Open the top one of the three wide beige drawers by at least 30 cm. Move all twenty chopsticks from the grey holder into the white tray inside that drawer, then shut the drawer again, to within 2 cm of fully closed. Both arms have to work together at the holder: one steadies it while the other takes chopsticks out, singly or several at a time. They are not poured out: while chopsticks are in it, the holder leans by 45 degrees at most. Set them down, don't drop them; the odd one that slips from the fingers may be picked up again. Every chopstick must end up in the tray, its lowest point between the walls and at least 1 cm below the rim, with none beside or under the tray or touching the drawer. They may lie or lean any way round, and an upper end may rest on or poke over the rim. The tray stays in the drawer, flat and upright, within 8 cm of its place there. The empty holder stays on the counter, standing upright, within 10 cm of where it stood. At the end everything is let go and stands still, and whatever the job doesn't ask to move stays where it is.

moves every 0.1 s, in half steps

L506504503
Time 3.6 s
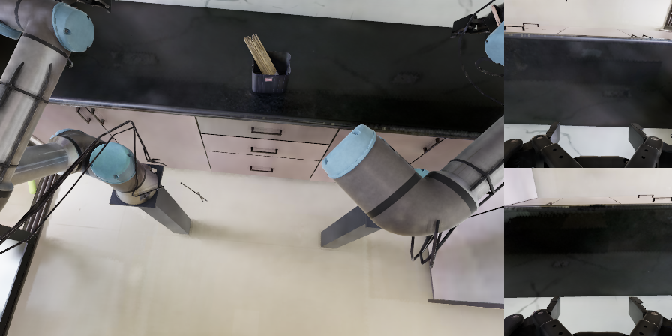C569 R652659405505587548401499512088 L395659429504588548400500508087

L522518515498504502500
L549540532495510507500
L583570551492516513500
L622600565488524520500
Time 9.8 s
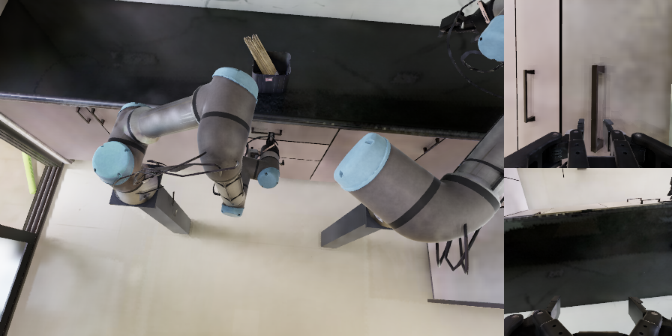C569 R646663408501590543402493519088 L527796400509557581506418557027

R472516516493510509495 L500524530
R472518516491510509494 L502520528
R470518516491510509490 L501518526
R470518516491510509495 L503516522
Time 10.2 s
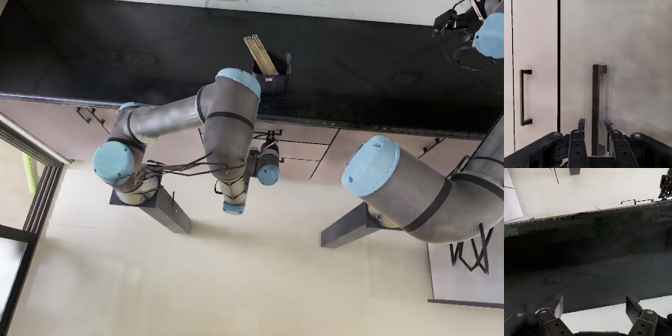C569 R642666410500592539403490523082 L527799404509557581506418557026

R468520516491510509500 L502512518
R468520516491510509500 L502510512
R468520516491510509500 L501506506
R468518516491510511500 L500504502500500500494
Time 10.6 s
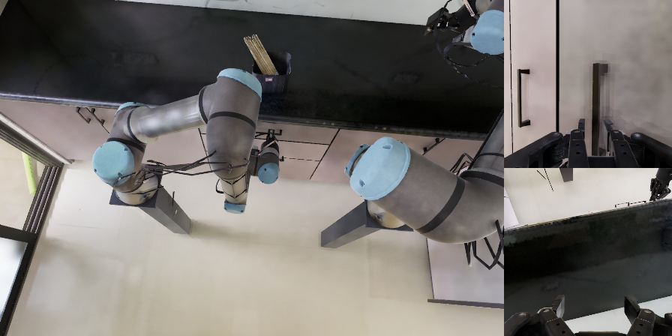C569 R639668412498593536405487527079 L527800405509557581506418557026

R468518516491510511500 L500502498500500500494
R468518516491510511500 L499502496500500500491
R468520516491510511500 L499502492500500500491
R468520516491510509500 L498502488500500500495
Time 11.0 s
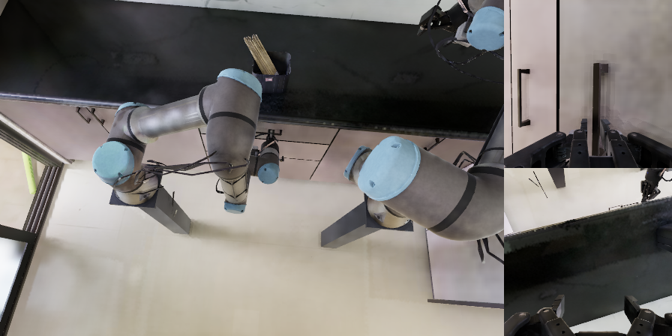C569 R635670413495594533407484532079 L527800405509557581506418557020

R468520516491510509500 L498502484
R468520516491510509495 L495502478
R468520516491510509495 L496502472
R468520516491510511490 L495502462496500503500
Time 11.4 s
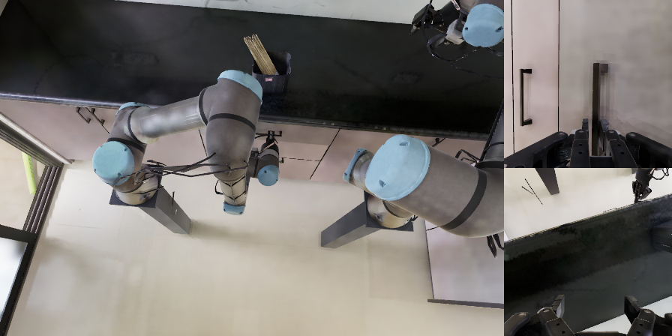C569 R631673416492595530409481537078 L527800403509557582506418557017

R468520516491512511490 L494502456492500503500
R468520516491512511494 L493504450488500504500
R466520517491512511500 L493504448486500502500
R466520517489510511500 L493504446486500502500
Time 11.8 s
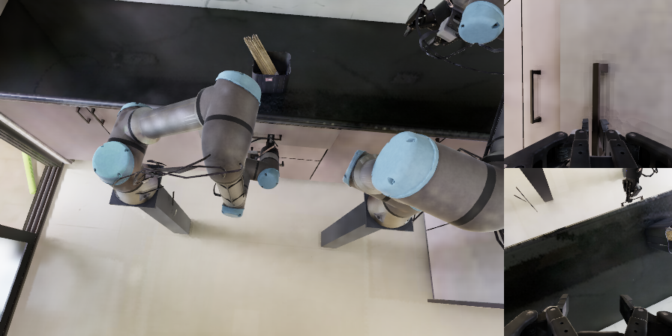C569 R627675417489596527412478542069 L527800398509560580506420559017

R464520517489510511500 L493504446484500502500
R464520517489510511500 L493504444484500502500
R468518516491510509500 L491504449484500502500
R468518516491510509495 L491504449484500502500
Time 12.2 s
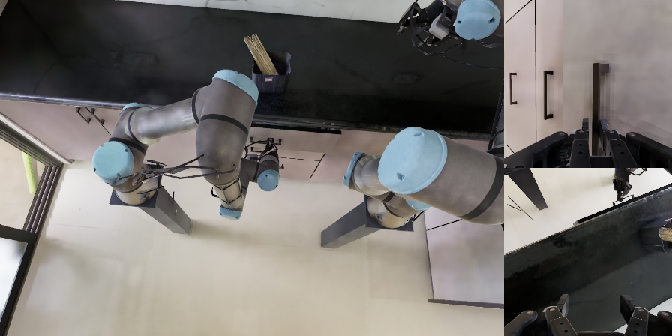C569 R623678419486596523415476547070 L526800392509564576507424564017

R468518516491510509495 L491504449486500502500
R468518516491510511495 L491504447486500504500
R466520517491510511490 L491504447484500504500
R466520517491510511500 L491504445484500504500
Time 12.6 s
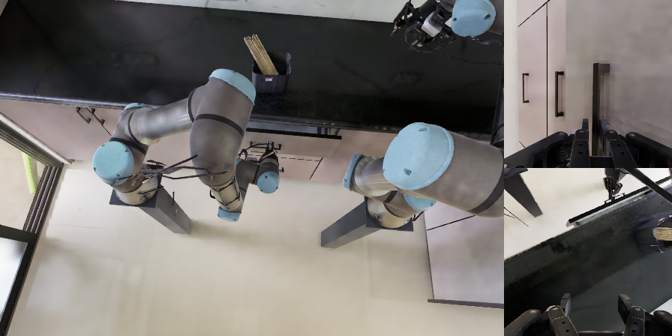C569 R619680421483596521417475550065 L526800387508568573507427568017

R466520519491510511500 L493504444484500502500
R466520519491510511500 L493504444484500502500
R468518516491510509504 L493504448486500502500
R468518516491510509500 L491504449486500502500
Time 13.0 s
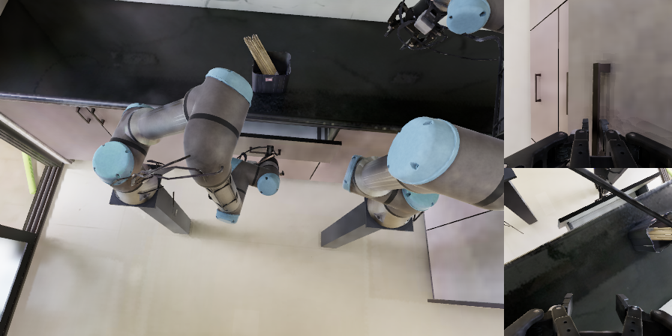C569 R615683423479596518421473555060 L525800381508573568508431572017

R468518516491510509500 L491502449486500502500
R466518517491510511500 L491502449484500502500
R466520517491510511496 L491502447484500502500
R466520517491510511495 L493502446484500504500
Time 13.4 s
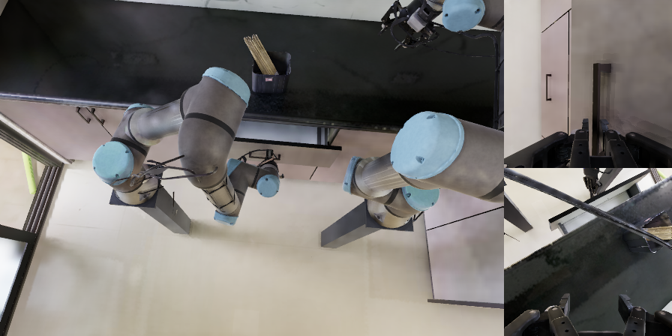C569 R612685425477596515424472559066 L524801376507576564508435576017

R466520517491510511495 L493502446484500504500
R466520517491512511495 L493502446484500504500
R468518516491510509500 L493500450486500502500
R468518518491510509500 L493500450490500501500
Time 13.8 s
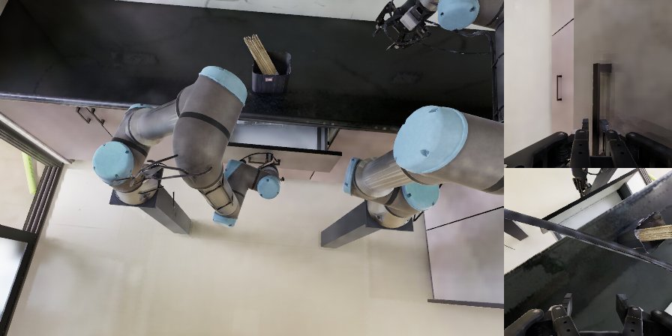C569 R607687427473595513429471564061 L523801369506581559509441580017

R468518518491510509500 L493500450494500501500
R466518519491510511500 L493500448
R466518519491510511500 L493500448
R466520519491510511500 L493500446
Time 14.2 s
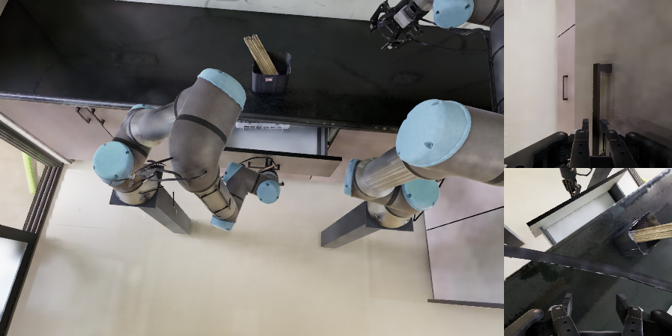C569 R603690429469595510433471568061 L523801363506581558509442581017

R466520519491510511500 L493500446
R466520519491510511500 L493500446
R468518516493510509500 L491500451
R468518516493510509491 L491500451
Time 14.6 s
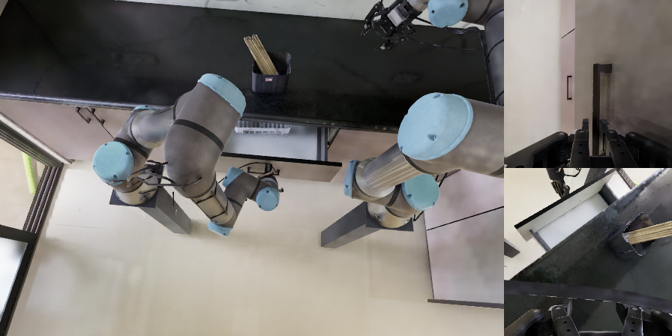C569 R599692431465593508437470572061 L522801357506582558509442581017

R468518516491510509491 L493500450
R466518517491510511491 L493500450
R466520519491510511490 L493500448
R466518519491512511500 L493500448
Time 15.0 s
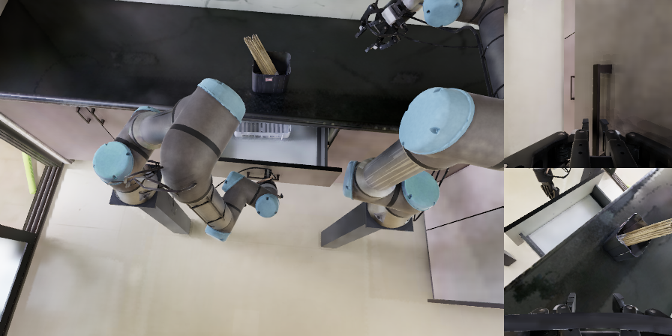C569 R595694432462592506441470575052 L521801352506581558509442581017

R466520519491512511500 L493500446
R466520519491512511500 L493500446
R468518516491510509500 L493500450
R468518516491510509500 L493500450
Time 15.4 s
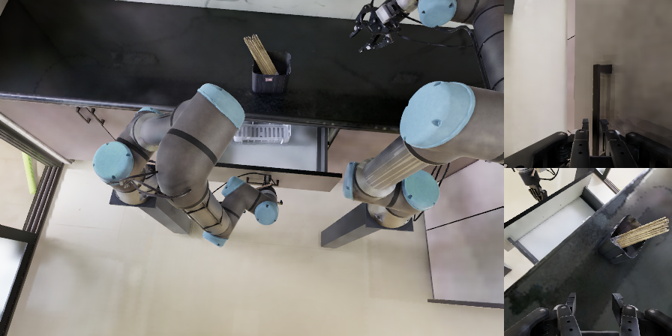C569 R592696434458591505446471579051 L521801347506582558509442581017

R468518518491510509500 L493500450
R466518519491510511500 L493500450
R466518519491510511500 L493500448
R466520519491510511500 L493500448
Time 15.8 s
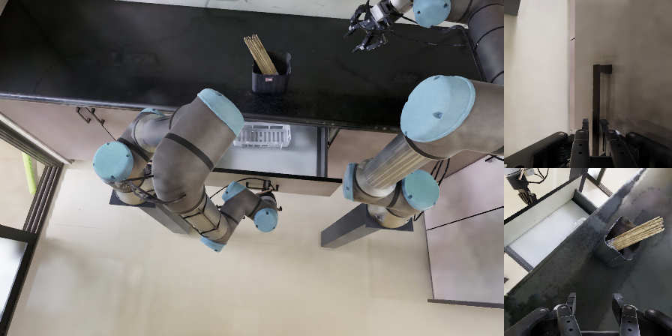C569 R588699436454589503451472582051 L520801341506581558509442581017

R466520519491510511500 L493500446
R466520519491510511500 L493500446
R468518516493510511500 L493498450
R468518516493510511493 L493500450
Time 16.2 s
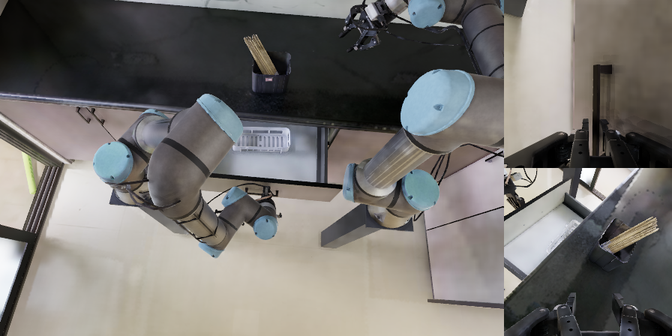C569 R584701438451587502455472585051 L519801335506582558509442581017

R468518516491510509493 L493498450
R466520517491510509493 L495498450
R466522517489510511490 L495498448
R466520519491510511500 L495500448
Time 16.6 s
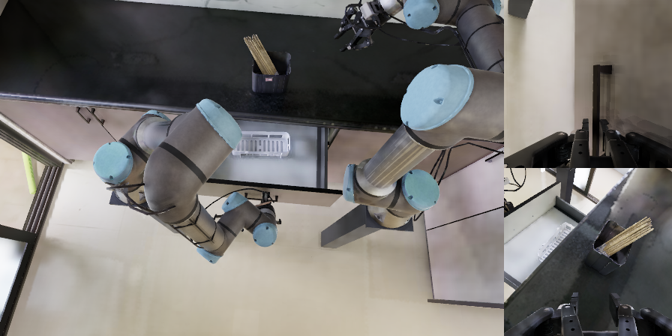C569 R580704440447585501460474588044 L519801329506582558509442581017

R466520519491510511500 L495500446
R464520519491510511500 L495500446
R468518516491510509500 L495500450
R468520516491510509500 L493500450
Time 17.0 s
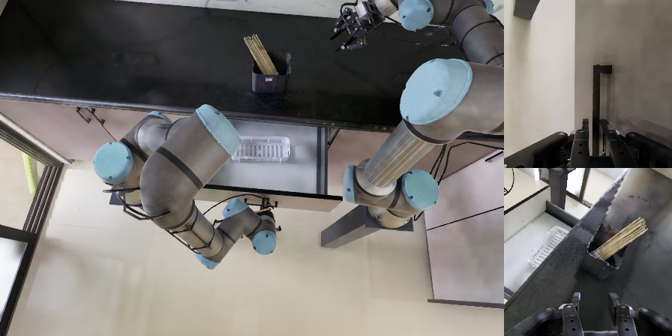C569 R576706442444583501465475590041 L518801323506582558509442581017

R468520516491510509500 L493500450
R466520519491510511500 L493500448
R466520519491510511500 L493500448
R466520519491510511500 L493500448
